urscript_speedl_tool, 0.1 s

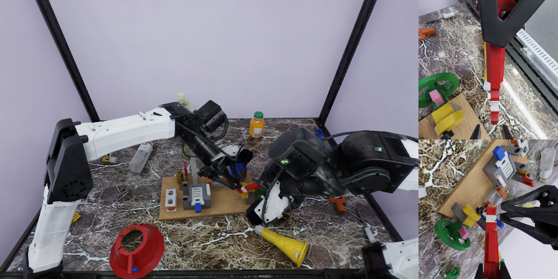R 126 420 327, -38 75 53, -65 -63 42, 14. L 61 474 369, 65 64 -41, -51 -4 -86, 20. Camera 653, -1 65 76, 100 1 0

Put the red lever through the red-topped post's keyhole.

speedl(in_tool([0.000, 0.000, 0.000, 0.00, 0.00, 0.00]), a=5) # right
rq_move(250) # right
speedl(in_tool([-0.001, 0.003, 0.009, 0.00, 0.00, 0.00]), a=5) # left
rq_move(200) # left
